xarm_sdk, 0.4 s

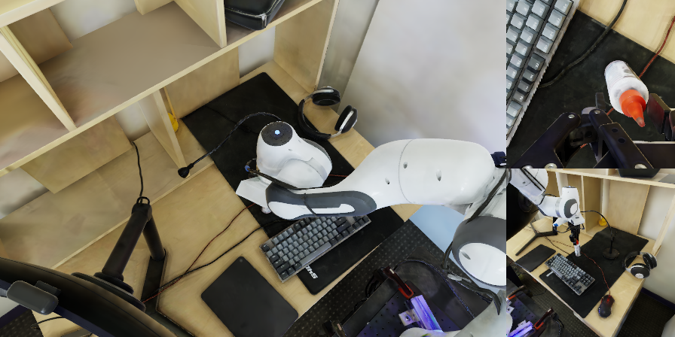R 598 28 128, -1 0 -100, 93 37 -1, 46. Camera 327 341 1101, 34 -30 -89, -65 -76 1
arm.set_servo_cartesian([598.5, 28.4, 128.1, -179.3, -0.3, 111.6])
arm.set_gripper_position(445)

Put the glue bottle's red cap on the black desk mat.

arm.set_servo_cartesian([604.0, 30.0, 123.2, -179.8, -0.2, 111.7])
arm.set_gripper_position(442)
